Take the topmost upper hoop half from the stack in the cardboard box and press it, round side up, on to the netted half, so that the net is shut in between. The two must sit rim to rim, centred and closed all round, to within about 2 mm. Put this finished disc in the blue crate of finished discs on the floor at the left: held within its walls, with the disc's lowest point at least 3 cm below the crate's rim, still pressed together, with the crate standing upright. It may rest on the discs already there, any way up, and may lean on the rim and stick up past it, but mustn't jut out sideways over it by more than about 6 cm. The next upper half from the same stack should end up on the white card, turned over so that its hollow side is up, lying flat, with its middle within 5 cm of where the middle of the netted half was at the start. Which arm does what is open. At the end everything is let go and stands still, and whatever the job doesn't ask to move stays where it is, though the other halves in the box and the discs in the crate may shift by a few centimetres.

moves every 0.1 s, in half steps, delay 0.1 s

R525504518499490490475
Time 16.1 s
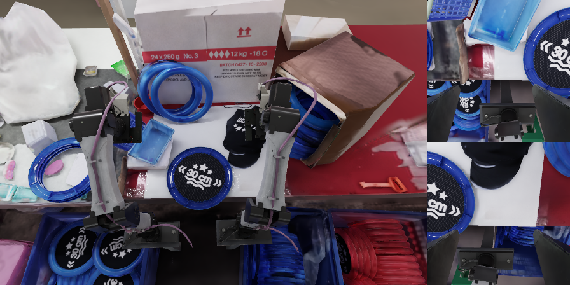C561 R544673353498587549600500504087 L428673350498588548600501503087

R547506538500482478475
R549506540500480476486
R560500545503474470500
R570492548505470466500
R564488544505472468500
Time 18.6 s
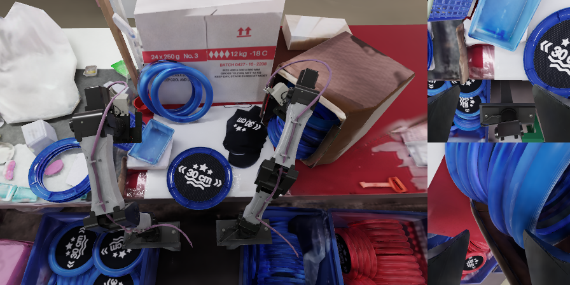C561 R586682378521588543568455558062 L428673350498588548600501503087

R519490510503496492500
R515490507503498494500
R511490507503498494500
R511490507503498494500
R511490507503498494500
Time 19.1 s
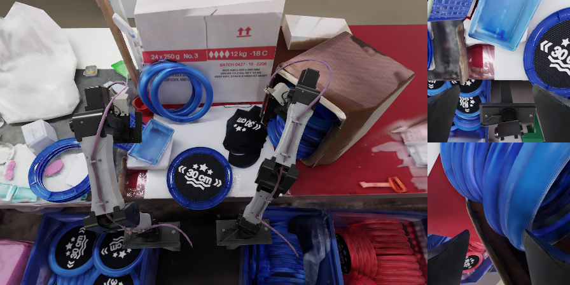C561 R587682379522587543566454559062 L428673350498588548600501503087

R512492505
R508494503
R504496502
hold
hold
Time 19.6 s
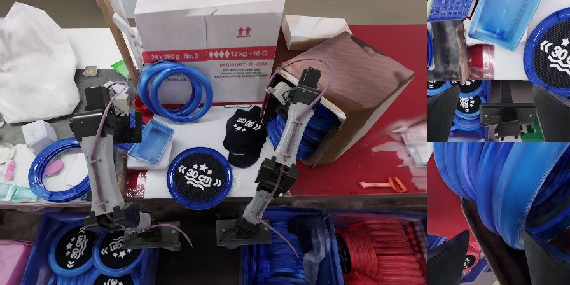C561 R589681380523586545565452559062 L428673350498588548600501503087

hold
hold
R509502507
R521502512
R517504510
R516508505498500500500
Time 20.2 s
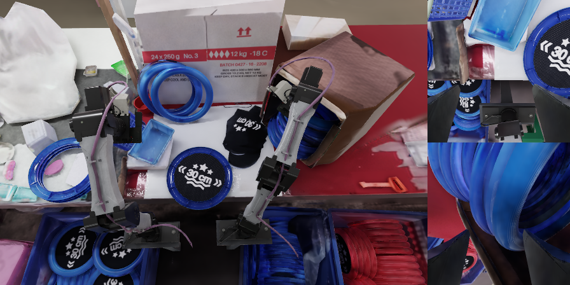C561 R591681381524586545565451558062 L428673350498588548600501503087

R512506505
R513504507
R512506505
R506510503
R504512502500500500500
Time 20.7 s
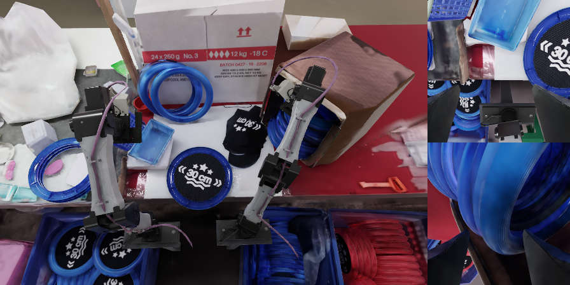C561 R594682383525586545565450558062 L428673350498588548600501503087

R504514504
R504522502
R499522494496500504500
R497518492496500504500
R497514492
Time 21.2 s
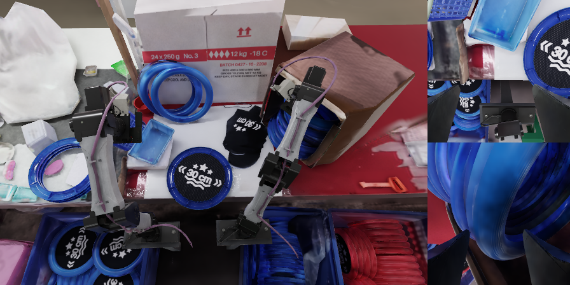C561 R595683385526584547564449557062 L428673350498588548600501503087

R497514492
R497512492
R497512492
R497508494
R496504496
R496500498
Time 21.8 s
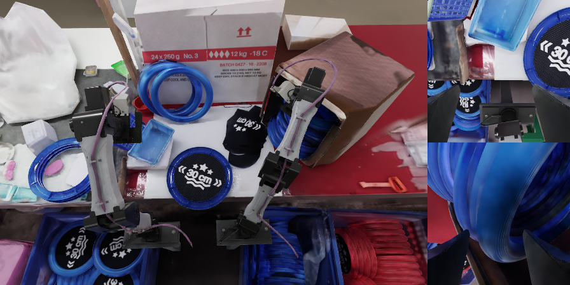C561 R595685385526586545565450558062 L428673350498588548600501503087

R496496498
R496494498
R496494500
R496494500
R498492500
R498492500
R498492498
R498492498
R498494498
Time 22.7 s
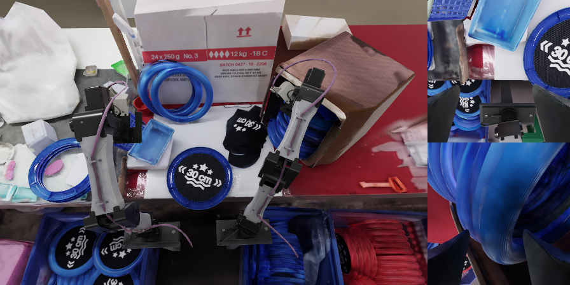C561 R595685385525586545565451558062 L428673350498588548600501503087

hold
hold
hold
hold
R498502500498500500460
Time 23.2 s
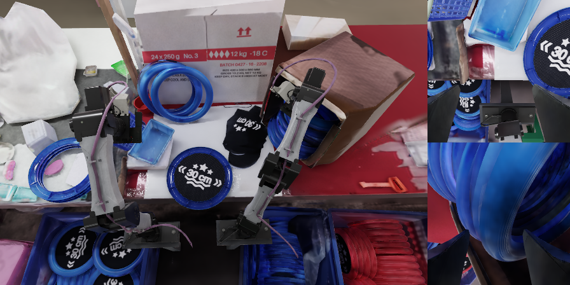C561 R595684384525586545565451558062 L428673350498588548600501503087

R498500498500500500460
R496500498500500500460
R494502495498500500466
R492502495498500500466
R495502494500500500466
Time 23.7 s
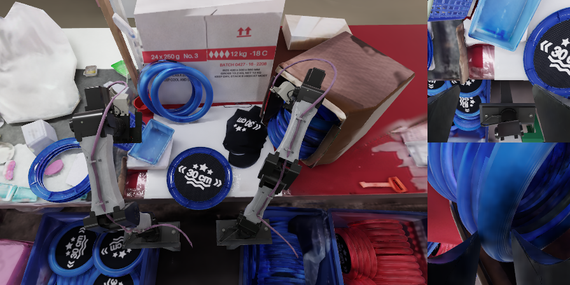C561 R595684384525586545565450558034 L428673350498588548600501503087

R497502494
R496502496
hold
hold
hold
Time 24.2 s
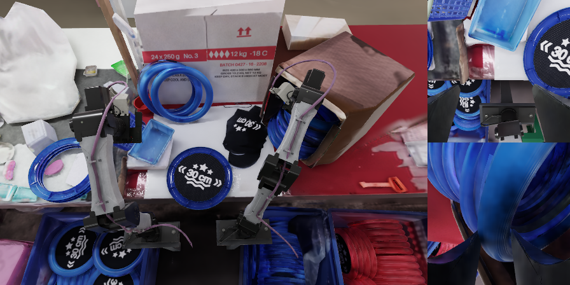C561 R594684383525585545565450558034 L428673350498588548600501503087

R496494500498502500490 L500500500500500500460
R492486497 L500500500500500500460
R481476490500504500490 L500500500500500500475
R473468490
R458466480508504499490
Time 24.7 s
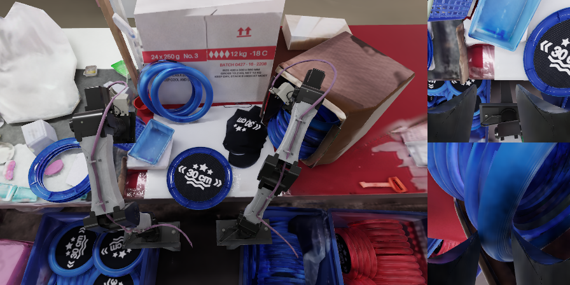C561 R593684381525586544565452558034 L428673350498588548600501503046

R444462469514502499490
R438468456518502502490
R436474454520500502490 L500500498
R434484452518500506490
R432492454516498505490
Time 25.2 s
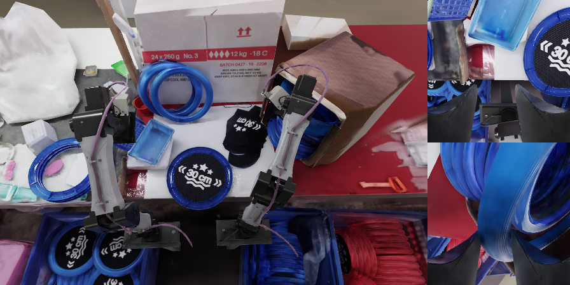C561 R581678372524582552565447554034 L428674350498588548600501503045

R434496454514496505490 L500500498
R436498452512496505490
R436498450512496503490 L502502498
R436500450510494501490 L502500496500498498500
R459498468506496501490
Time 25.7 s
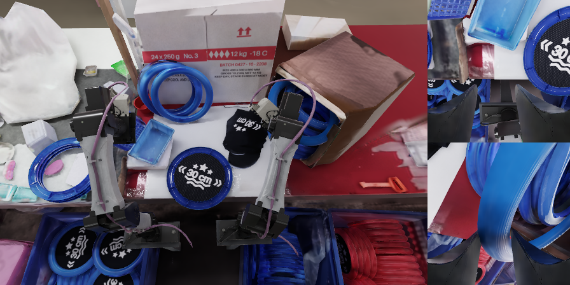C561 R567678359520578559564444552034 L428674349499588547600500503045

R463502467506496497490 L503498494
R457510460505496492490 L505502492
R461510463503496492490 L505502492502498498500
R463502461505494488490 L507500493504496496500
R462508457503492484490 L507500491504494496500
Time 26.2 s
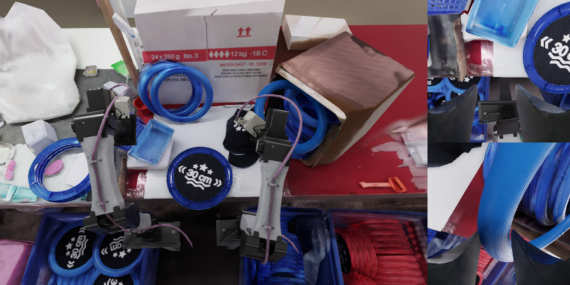C561 R558679351517575564560441554034 L428676348499589545600500503045

R456514452502488482490 L509502489504494496500
R454512454502484480490 L514512479503490492500
R452514454500480478490 L519524469501488490500
R467514465498486480490 L518520473501488490500
R469514469498484480490 L521522472501488488500
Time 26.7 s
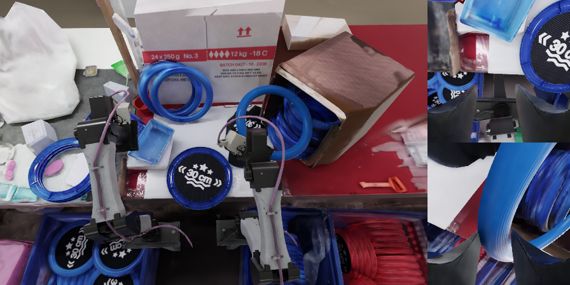C561 R545682341512572569543434562034 L430680344499590544600497509045

R463514469498480478490 L525530470501486488500
R451520464496472476490 L529540462499486486500
R451518466500472476490 L529542462501484484500
R454524470502474476490 L531544465499484484500
R456528472502474478490 L531544467499484484500
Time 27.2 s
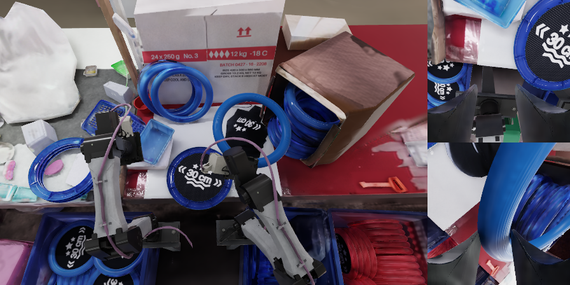C561 R531687332499572570514431571034 L434690335501591541598490520045

R458538474500474480490 L531548471499484486500
R456540478501474484490 L530548473499486486500
R457548482499474488490 L532550477499486486500
R459554484499472490490 L532550481499488488500
R472536494501482494490 L525534488499490490500
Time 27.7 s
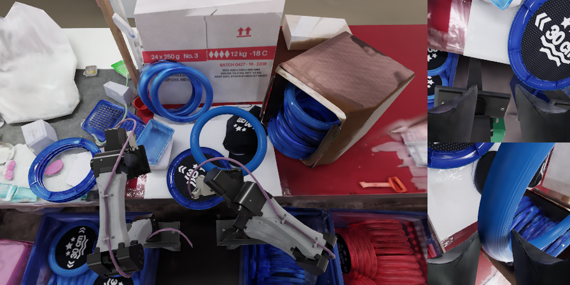C561 R520699325488575565489434574034 L439702328503592539595484529045

R469540491499478494490 L525534492499492492500
R461548491496472496490 L524538498501492492500
R465546491495474494490 L520534496501494494500
R467552487493472491490 L522532500500494496500
R463560485493470493490 L523534508502494496500
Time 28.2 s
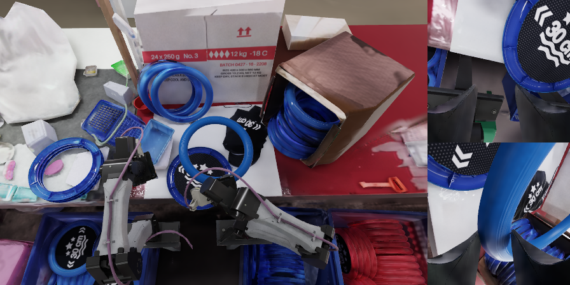C561 R513709323478577560478437574034 L443709327506592538593481532045

R465560483493470493490 L522534506
R471566481493472491490 L522534506500494500500
R475568482493474491490 L521532508
R482570480493476489490 L521532510
R487546487495482492490 L512522505
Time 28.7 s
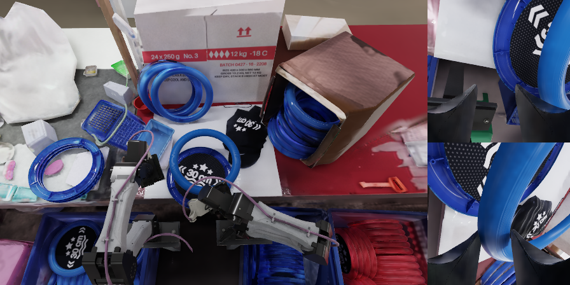C561 R508722320471581551465441573034 L448717328507592538592479532045

R491538489497486492490 L510516505
R491532491499488494490 L510516505
R493534491499490494490 L510516505
R495528492499492494490 L508514505
R495522494499492494490 L506510505
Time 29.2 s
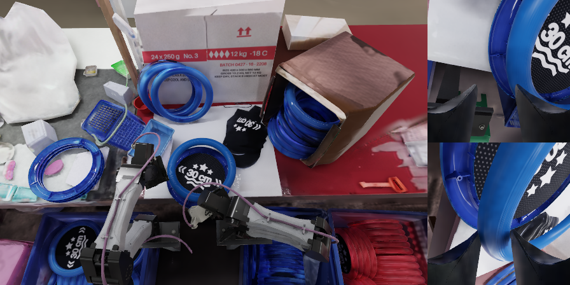C561 R507732317470584546457445572034 L451721328507592538592479533045

R496518496498494496490 L504510504
R496518498500494496490 L504510504
R496516498501494494490 L504508504
R496516498501494494490 L506508505
R496514498501494494490 L504508504
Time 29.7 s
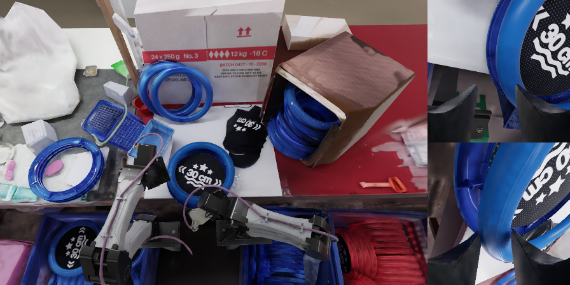C561 R507736316469584544455446572034 L452723328507592538592479534045

R498510498501496494490 L502506504
R498504500501496494490 L500504504
L500502504
L500502504
hold
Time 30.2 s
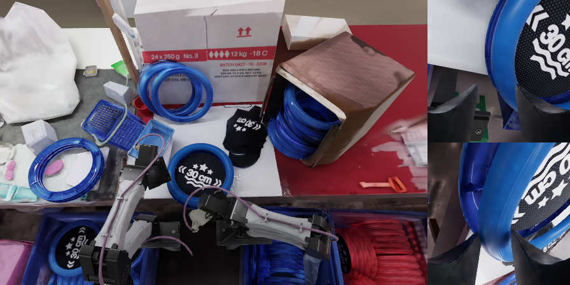C561 R506737315469585543454447571034 L452723329506592539592479534045

hold
hold
R498496504
R500496504
R500494504
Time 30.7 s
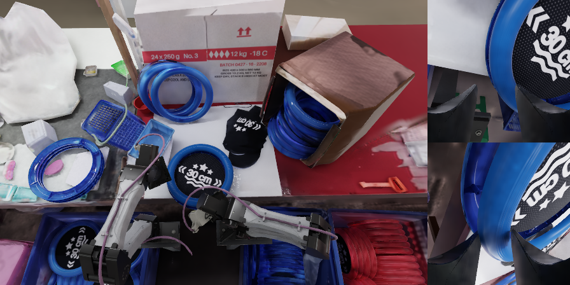C561 R506738315470586542452448571034 L452723329505592539592480534045

R500496502
R500496502
R500496502
R500496502
hold
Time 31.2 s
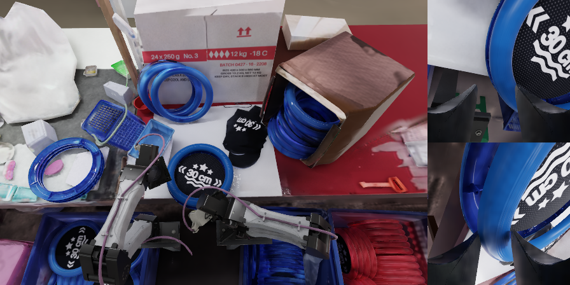C561 R506738316470585543452448570034 L452723329505592539592480534045

hold
R498502498 L506520501500500498477
R496506496498502500490 L512542501500500498477
R496508496 L508536497498500500487
R498512496 L508534495
R498512496 L508532501
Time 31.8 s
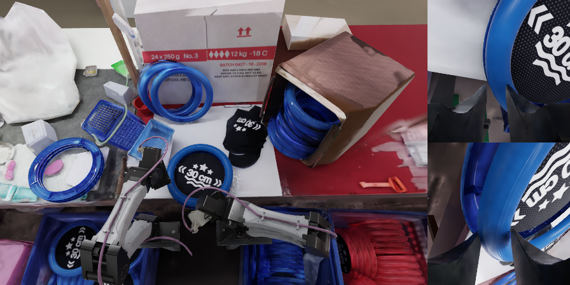C561 R506738315471585543451448570034 L454729329506592539592479533022

R501514494 L506536499
R505516494 L502524496
R506518497 L500518498
R508520497 L500516502
R508522495 L500520500
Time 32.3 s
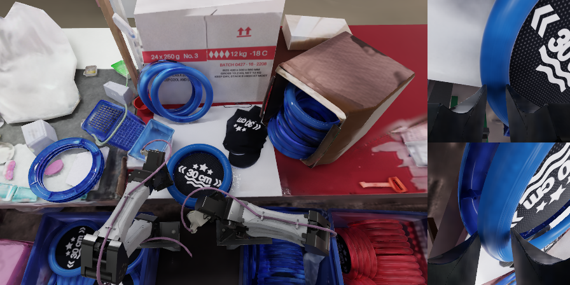C561 R505738315470585543452447570034 L455735329506592539592480534022

R508522495 L500520500
R506520495 L500518498
R506520495 L500518498
R505518494 L498516498
R504518496 L498512498
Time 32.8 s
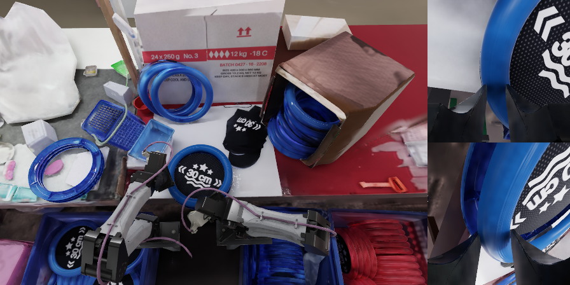C561 R505739315470585543452448570034 L455738330506592540592479534022

R504516496 L498506496
R506514497 L498504496
R506514497 L498504496
R506514497 L498504496
R506512495 L500504496
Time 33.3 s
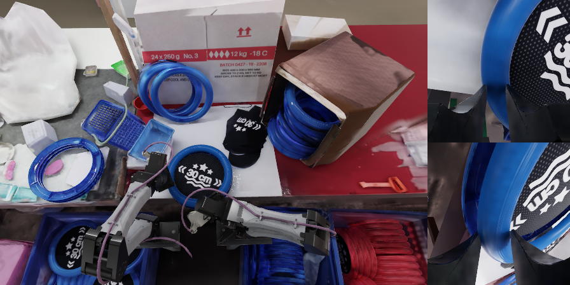C561 R505740315470585543452447570034 L455739330506592540592480534022

R506510495 L500502496
R506510495 L500502496
R506510495
R506508495
R506508497
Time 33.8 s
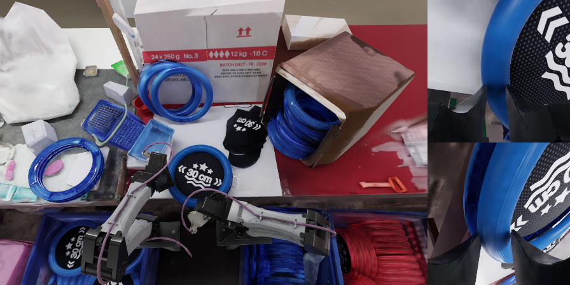C561 R505740315470585544452447570034 L455739330506592540592480534022

R506506497
R504506496
R504506496496500498523
R504506496496500498523
R502504498496500498520
R492492501 L500496502
R490490503 L500496504
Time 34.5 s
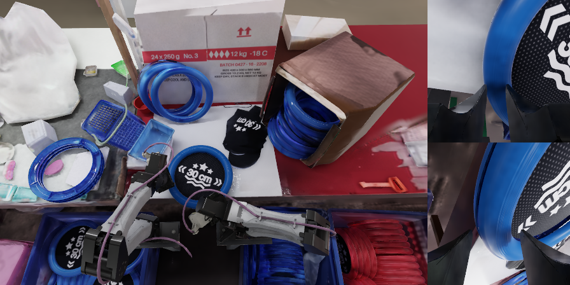C561 R507742314472587542451450572056 L455740329506592539592480535022

R490488505 L500496502
R490488505 L500496502
R496480500500496502500 L500502504
R503474492498492500500 L500508504
R522468502489490493500 L500510502
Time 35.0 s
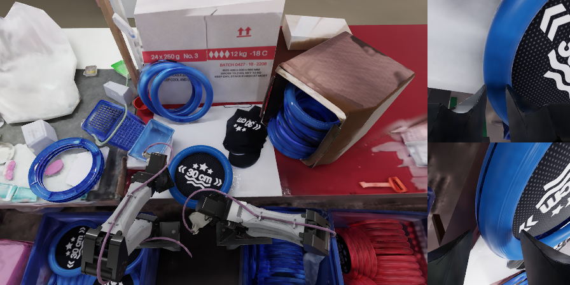C561 R508742314474588540451452572056 L455740329506592539592480535022

R533466515481488488500 L500512502
R538472529473484486500 L500512502
R531484533471476485500 L500510500
R514494519477472490500 L498510500
R509502517481470492500 L498510500
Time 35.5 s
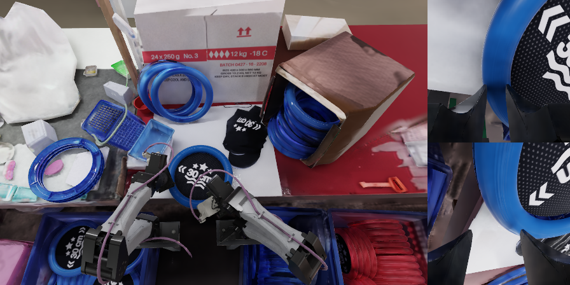C561 R519738319486596526449471581056 L455740329506592539592479534022

R508504519483476492500 L498510500
R514506521483482490500 L498508498
R511504517487482493500 L498506498
R503506512494484497500 L498508498
R497510506498488502500 L498510498
